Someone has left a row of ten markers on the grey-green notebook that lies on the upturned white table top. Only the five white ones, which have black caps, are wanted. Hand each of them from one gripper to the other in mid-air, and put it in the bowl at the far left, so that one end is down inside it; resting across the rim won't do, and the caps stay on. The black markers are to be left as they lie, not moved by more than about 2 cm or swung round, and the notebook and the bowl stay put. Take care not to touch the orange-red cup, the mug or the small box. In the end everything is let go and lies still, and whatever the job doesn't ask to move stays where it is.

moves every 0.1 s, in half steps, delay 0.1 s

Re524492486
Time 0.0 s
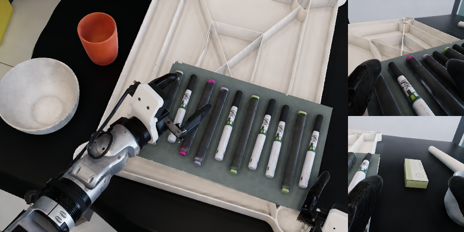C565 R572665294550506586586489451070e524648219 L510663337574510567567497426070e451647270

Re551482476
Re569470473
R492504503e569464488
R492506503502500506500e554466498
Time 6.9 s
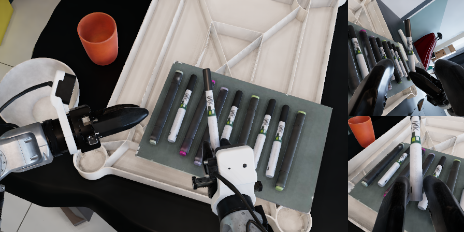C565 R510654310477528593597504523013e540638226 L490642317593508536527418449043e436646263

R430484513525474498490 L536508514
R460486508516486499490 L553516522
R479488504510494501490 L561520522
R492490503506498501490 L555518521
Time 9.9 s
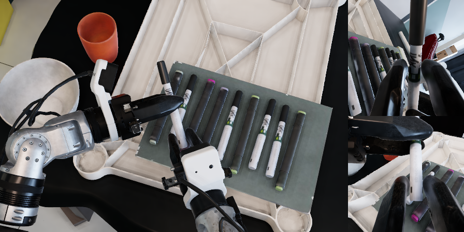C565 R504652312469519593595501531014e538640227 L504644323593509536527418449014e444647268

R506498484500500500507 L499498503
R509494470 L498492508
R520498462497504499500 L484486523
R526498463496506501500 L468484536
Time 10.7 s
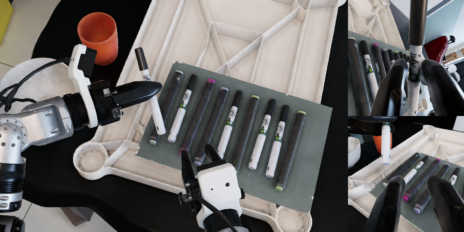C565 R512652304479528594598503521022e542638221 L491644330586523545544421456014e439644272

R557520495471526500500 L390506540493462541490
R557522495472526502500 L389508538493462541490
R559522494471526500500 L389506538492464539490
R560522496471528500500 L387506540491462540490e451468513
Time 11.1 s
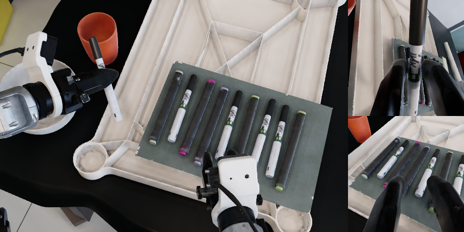C565 R520654304492542591600505506022e544636222 L472646336566545561570435471014e434641274

R562524495471528500500 L387508540491462540490e450466512
R562528495471528500500 L390508540492462539490
R560526496471528500500 L394514540491462537490
R559526499471528500500 L389520538491460540490
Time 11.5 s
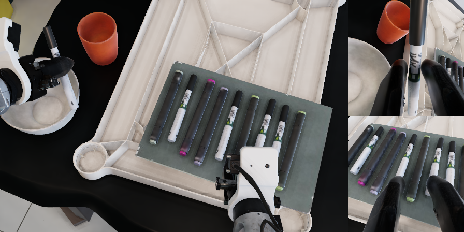C565 R530657304506555583599504490022e544634225 L454648342540561568588454490014e428637276

R558528497472528502500 L398542535492458542490
R558532497471528503500 L412564530492458542490
R547532502474524501500 L443570519493468533490
R536532507477522501500 L465566512496476527490
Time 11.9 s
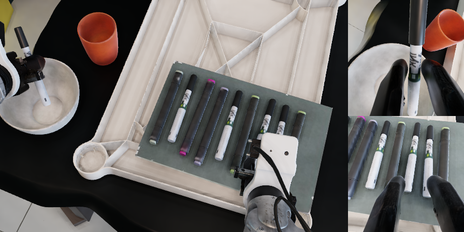C565 R538661305518567572597502475022e544633230 L441658347511571570596474512014e427636276

R523524502484514501500 L479538509500488514490
R515516497491508501500 L483514507503492508490
R511508495 L484500506502496506490
R508504497 L484496506502496503490
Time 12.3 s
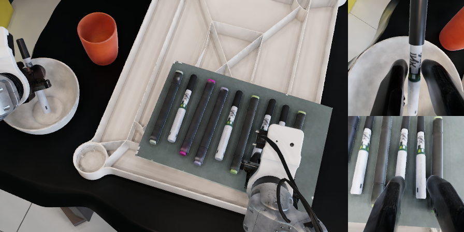C565 R540664305521571567595501470022e543632233 L440663347505572569596479516014e429638275

R508504497 L487496506502496503490
R508502497 L487494506502496503490
R508502497 L489496505
R504502499 L492496503
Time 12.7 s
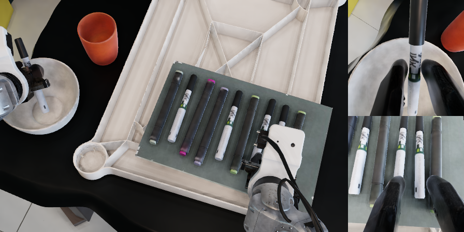C565 R540664305521571567595500469022e543632233 L439663347504572569597480516014e429637275

L495496503
L497496502
hold
hold
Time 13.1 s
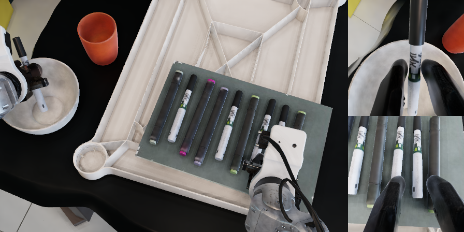C565 R541665305522572566595500469022e543632233 L439663347503572570597480517014e429637275

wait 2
R506508501 L499512503
R511520502 L499524506
R511526502 L499532506
R510528501 L500534500
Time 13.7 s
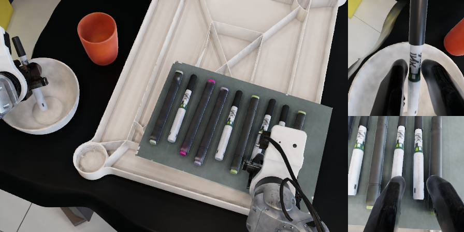C565 R542667305521572567595501469022e543632233 L438665348502571570596480517014e429637275

R504526499 L502530496
R500524500 L504528495
R500522500 L505524497
R499520498 L503522498
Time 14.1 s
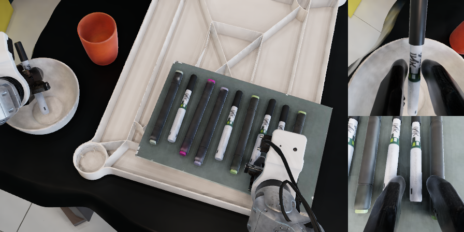C565 R542670305521572566595501469022e542633233 L438668349502571570596480517014e429638275

R499514498 L504516495
R497508499 L504512495
R499504498 L504508495
L505508497
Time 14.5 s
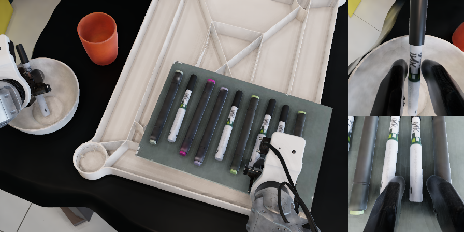C565 R542672305521572566595501469022e542633233 L438670349502571570596480518014e429638274

L505508497
L505508497
L503504498
L501504497
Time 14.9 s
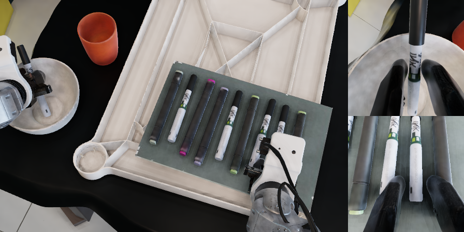C565 R542672305522572566595501468022e542634233 L438670348502571570596480517014e429638274

L501502497
hold
hold
hold
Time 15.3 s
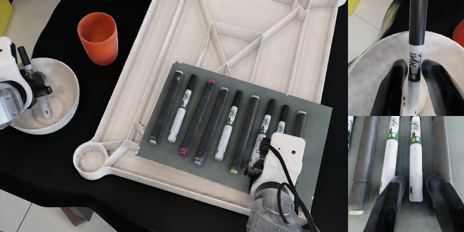C565 R542672305522571566595500469022e542634232 L438671348502572570596480517014e429638274

R497500499500500500478 L500498500500500500530
R500500500500500500478 L500498500500500500529
R500502500500500500488 L501472497500500500523
R500502500500500500488 L498448494502500499505
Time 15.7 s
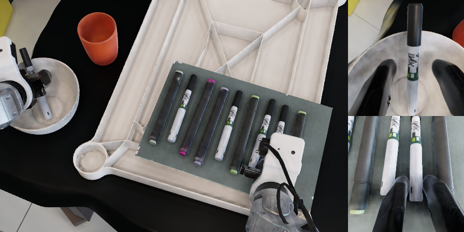C565 R542672305522571567595501469013e542634232 L438670348501572569597481517041e428638274

R500474500504496499488 L517414482505516482500
R498448501507492500490 L530394473510530464500
R471422507523478502490 L560402453510540454500
R450412515534466501490 L584420439512542449500
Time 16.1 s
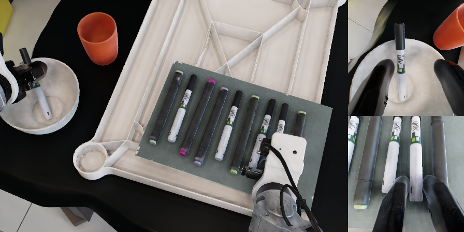C565 R541666305519569570596501474013e543633231 L442655343521568570594467504041e426637273

R420424520544460502490 L604440428513544448500
R407440523548458499490 L607458426513544448500
R397456523548458499490 L612468423513544448500
R396462524548458499490 L612472423512544449500e514524452
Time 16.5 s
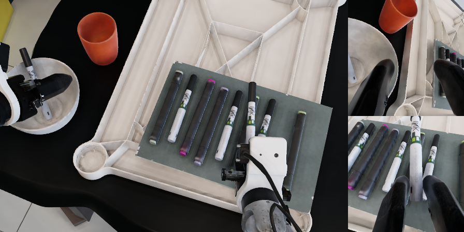C565 R527658307498551586600506499013e544634227 L460648331557551565577440479041e427641266

R395466522548460499490 L615476430513544451500e518522459
R396468521548460499490 L619480440513542451500
R413474517541466497490 L628486460511542452500
R430480513534470497490 L629490474512544453500
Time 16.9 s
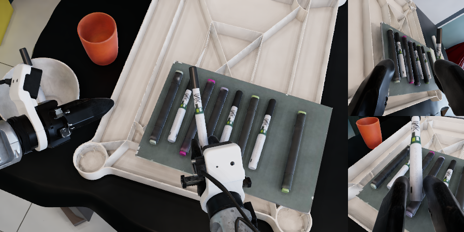C565 R509654311476528593597504524013e540638227 L481644320583525550548423458041e432645262

R458486506521482498490 L620500496508534466500
R481490503512492499490 L608514510503522479500
R494492502 L585512515499510488500
R498494501 L563514515498504497500
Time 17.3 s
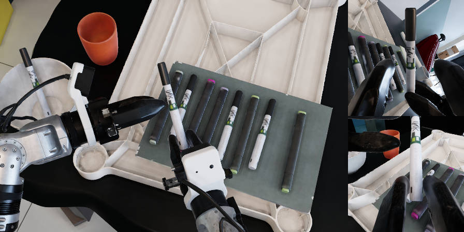C565 R504653311469520593595501531013e538639228 L500643322593508537528419448041e440647266

R498494501 L535510505
R498494501 L517506501
R498496501 L508504497
L508502497
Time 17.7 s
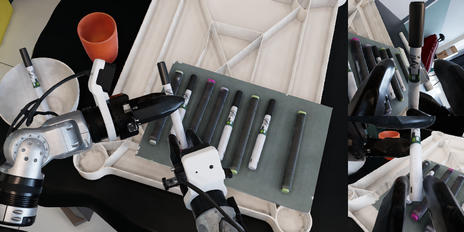C565 R504652311469519593595501531013e538639228 L503644323593508537528419449041e444647268

L507500496
L507498496
L507498496
L505498497
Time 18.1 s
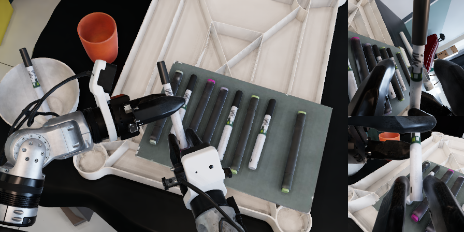C565 R504652312469519593595501531013e538639228 L504645323593509537528419449041e444647268

L503498498
hold
hold
L502496499499502498460
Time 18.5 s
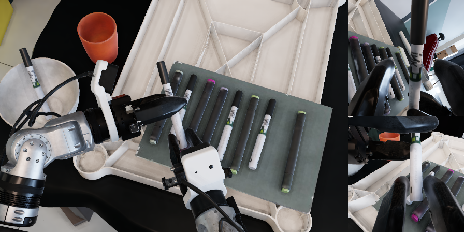C565 R504652312469519593595501531013e538639228 L504645323593508536527419449041e444647268

L502494499499502498460
L501496497500500500473
L501498497500500500488
L501498497500500500488
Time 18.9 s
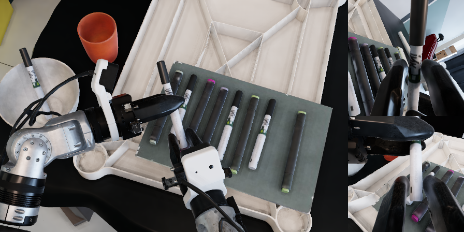C565 R504652312469519593595501531013e538639228 L504644323593508537527418449013e444647268

L501500497500502500488
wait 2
R502500499500500500514
R502500499500500500509
R506498484500500500506 L498496501
